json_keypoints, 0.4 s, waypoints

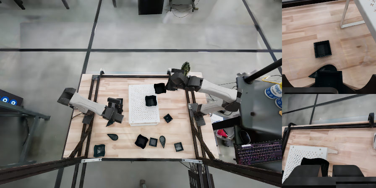R 144 -156 234, 49 45 -74, 18 -89 -42, 1. L -4 222 91, 60 -12 -79, -19 -98 0, 58. Camera -252 24 1051, 39 0 -92, 2 -100 0
{"right": {"points": [84.6, -209.8, 323.3, 142.0, -146.7, 238.4, 145.6, -165.0, 229.7]}, "left": {"points": [-76.3, 236.1, 186.5, -11.8, 184.1, 91.4, 2.8, 260.5, 91.3]}}

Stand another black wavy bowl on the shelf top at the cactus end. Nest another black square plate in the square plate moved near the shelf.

{"right": {"points": [98.2, -166.2, 324.7, 158.3, -101.0, 243.3, 160.9, -118.3, 233.8]}, "left": {"points": [-43.5, 238.1, 177.9, 23.6, 195.4, 81.2, 29.3, 266.6, 80.1]}}
